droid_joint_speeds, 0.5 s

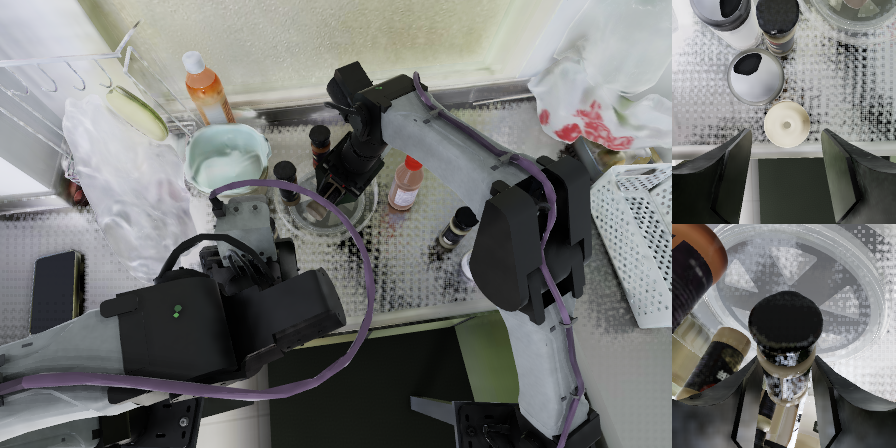R joints 32 136 119 -60 -11 67, 394 7 51, 9 28 -96, -55 -79 -28, 39. L joints -67 81 65 -60 -43 -70, 190 94 144, 69 10 -72, 15 -99 0, 57. Camera 65 -13 618, 42 1 -91, 3 -100 0

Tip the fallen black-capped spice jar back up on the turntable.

[0.09, -0.44, -0.55, 0.55, 0.22, -0.33, 0.78, 0.00, 0.00, 0.00, 0.00, 0.00, 0.00, 0.33]
